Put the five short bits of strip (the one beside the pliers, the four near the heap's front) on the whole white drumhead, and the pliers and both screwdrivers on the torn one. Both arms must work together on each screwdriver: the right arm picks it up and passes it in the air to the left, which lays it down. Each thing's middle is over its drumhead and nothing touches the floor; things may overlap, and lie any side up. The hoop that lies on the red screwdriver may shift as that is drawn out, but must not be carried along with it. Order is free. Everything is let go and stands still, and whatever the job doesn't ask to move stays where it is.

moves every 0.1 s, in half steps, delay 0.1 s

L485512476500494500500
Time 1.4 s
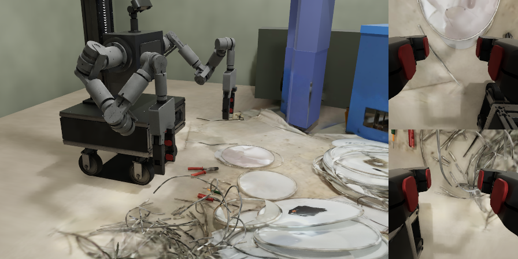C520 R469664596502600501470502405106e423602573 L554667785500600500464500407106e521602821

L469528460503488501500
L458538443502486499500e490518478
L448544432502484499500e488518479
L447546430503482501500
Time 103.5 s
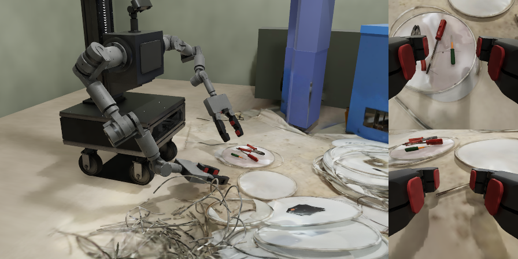C520 R537725685575541552552511416065e431618606 L562698766542579455424503435106e504579877

hold
R498500501500500500506
R500500500500500500507
hold
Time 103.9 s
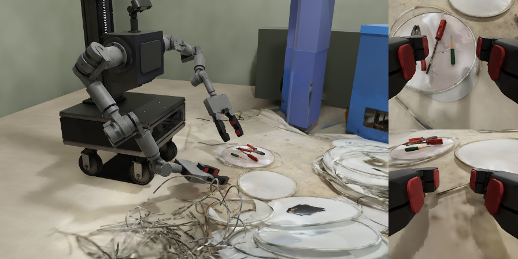C520 R537725685575541552552511416066e431618606 L562698766542579455424503435106e504579877

hold
R500500500500500500511
hold
hold
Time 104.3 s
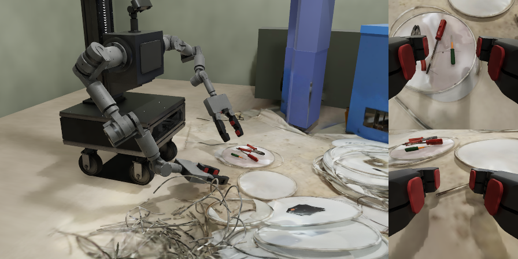C520 R537725685575541552552511416065e431618606 L562698766542579455424503435106e504579877

R500500500500500500507
R500500500500500500507
hold
hold
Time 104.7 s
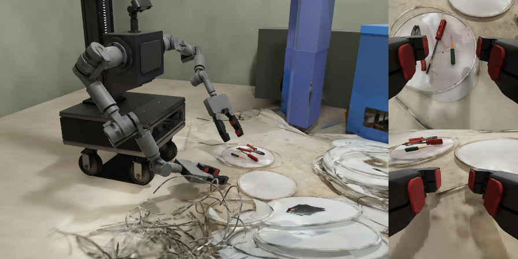C520 R537725685575541552552511416067e431618606 L562698766542579455424503435106e504579877

R500500500500500500508
hold
hold
R500500500500500500506
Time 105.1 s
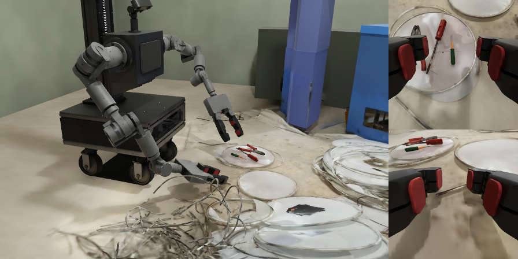C520 R537725685575541552552511416065e431618606 L562698766542579455424503435106e504579877

R500500500500500500509
hold
hold
R500500500500500500508
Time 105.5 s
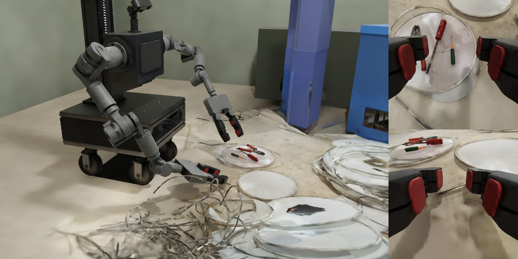C520 R537725685575541552552511416072e431618606 L562698766542579455424503435106e504579877

R500500500500500500506
hold
R500500500500500500505
R500500500500500500510
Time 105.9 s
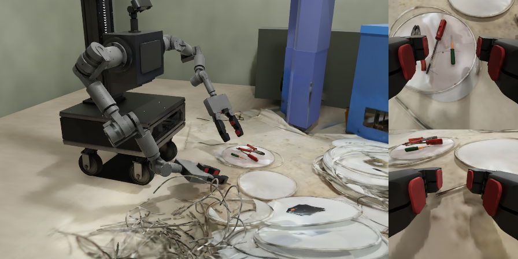C520 R537725685575541552552511416076e431618606 L562698766542579455424503435106e504579877

hold
hold
R500500500500500500506
R500500500500500500507
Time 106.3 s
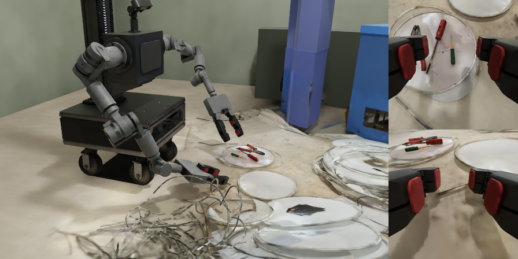C520 R537725685575541552552511416076e431618606 L562698766542579455424503435106e504579877

hold
hold
R500500500500500500508
hold
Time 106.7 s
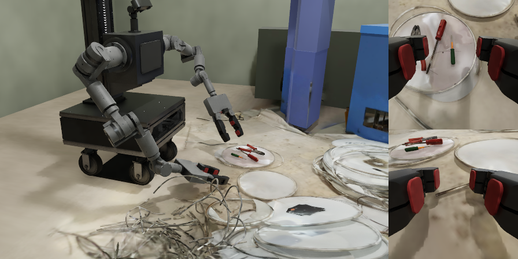C520 R537725685575541552552511416076e431618606 L562698766542579455424503435106e504579877

hold
hold
R500500500500500500510
hold
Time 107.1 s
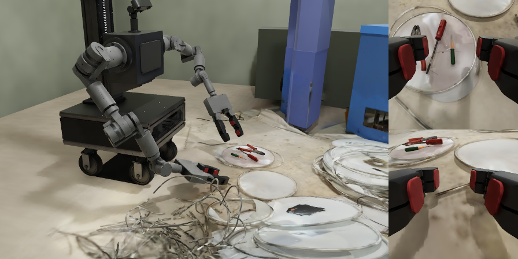C520 R537725685575541552552511416074e431618606 L562698766542579455424503435106e504579877

hold
R500500500500500500507
R500500500500500500509
hold
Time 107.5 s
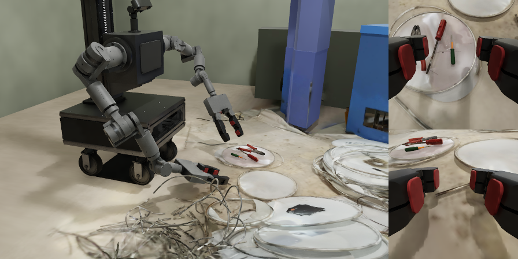C520 R537725685575541552552511416064e431618606 L562698766542579455424503435106e504579877

hold
R500500500500500500508
hold
hold
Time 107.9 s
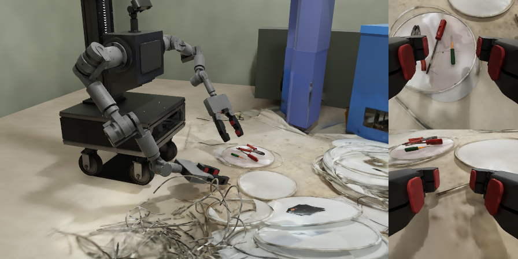C520 R537725685575541552552511416065e431618606 L562698766542579455424503435106e504579877

hold
R500500500500500500511
hold
hold
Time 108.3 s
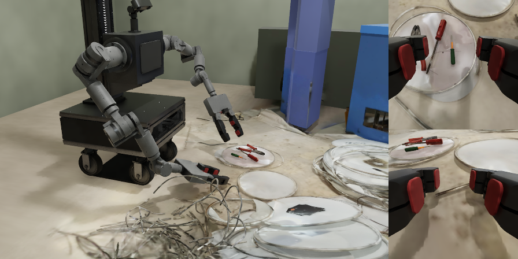C520 R537725685575541552552511416063e431618606 L562698766542579455424503435106e504579877

R500500500500500500505
R500500500500500500508
hold
hold
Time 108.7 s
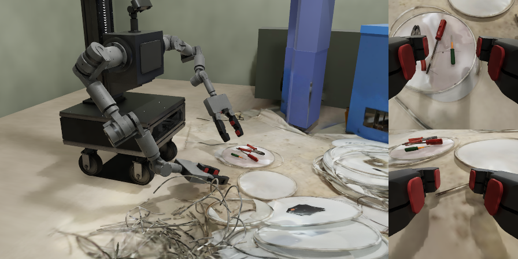C520 R537725685575541552552511416058e431618606 L562698766542579455424503435106e504579877

R500500500500500500509
R500500500500500500506
hold
R500500500500500500505
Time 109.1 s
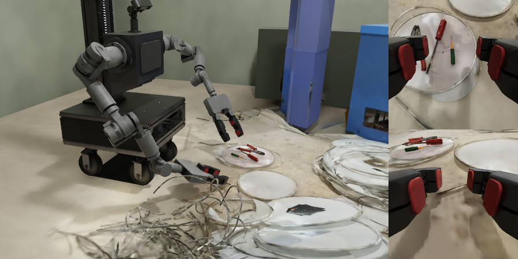C520 R537725685575541552552511415060e431618606 L562698766542579455424503435106e504579877

R500500500500500500511
hold
hold
R500500500500500500507
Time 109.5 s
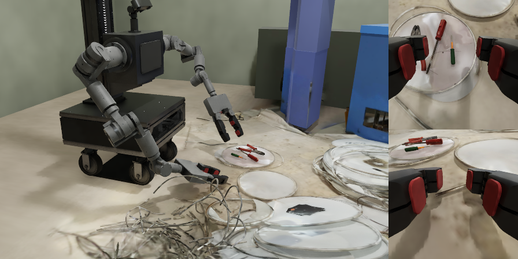C520 R537725685575541552552511415072e431618607 L562698766542579455424503435106e504579877

R500500500500500500508
R500504500
R500508500
R500506500500500500508
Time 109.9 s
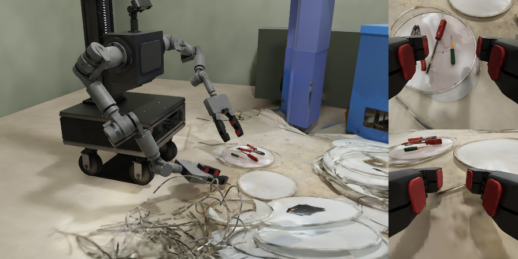C520 R538725684575541552552511415072e431619608 L562698766542579455424503435106e504579877

R499506503500500500508
R508506510
R514502516500498500500
R512500517503498501507
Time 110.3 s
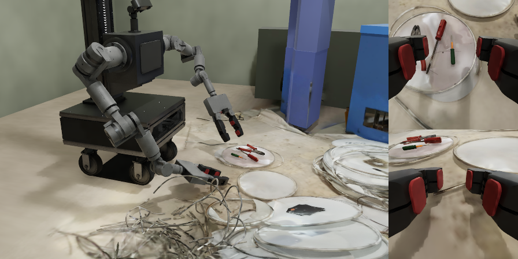C520 R539726687575541552552512416074e432619611 L562698766542579455424503435106e504579877

R510500516501496502505
R509498518499494503500
R510500516497494503505
R508500512498496501508
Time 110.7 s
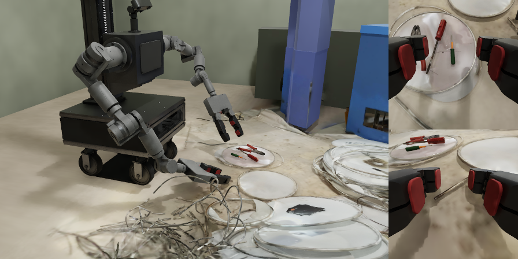C520 R541726690572542554555512417075e434619614 L562698766542579455424503435106e504579877

R507498513498496501500
R505500513499496503500
R506500511499496503507
R504500511499496503500
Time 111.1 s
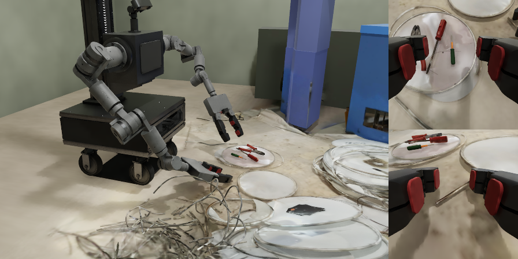C520 R542726693570544556557512419074e437617615 L562698766542579455424503435106e504579877

R503498509499496503500
R504500505
R503500503498498501508
R501500508498496501500
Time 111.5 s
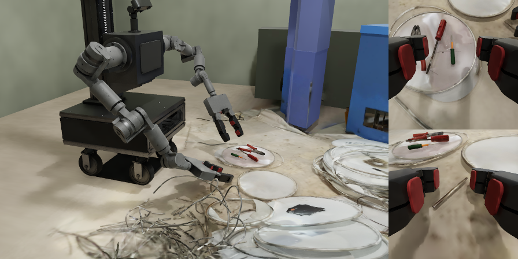C520 R543726693569545557559512420072e438616616 L562698766542579455424503435106e504579877

R502500506498496501500
R500500506499496503505
R502500506
R501500504498498501500
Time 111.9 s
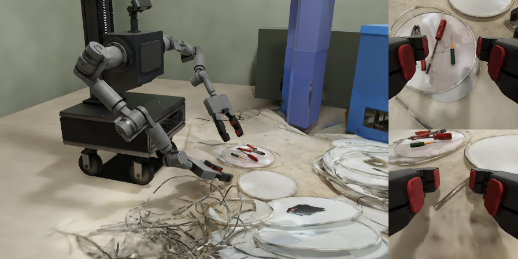C520 R544726695567546558561512421064e440614617 L562698766542579455424503435106e504579877

R500500506
R501500504498498501511
hold
R501498502500496500500
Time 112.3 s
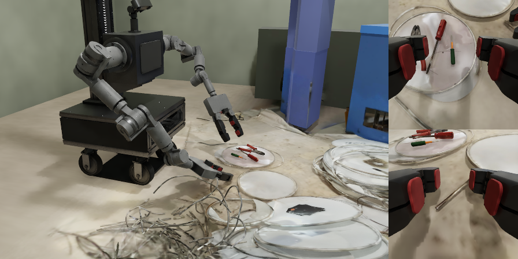C520 R543726696565547559562512422067e441613618 L562698766542579455424503435106e504579877

R499500504499496503507
R500500506499496503505
R501498504
R500500506498498501500
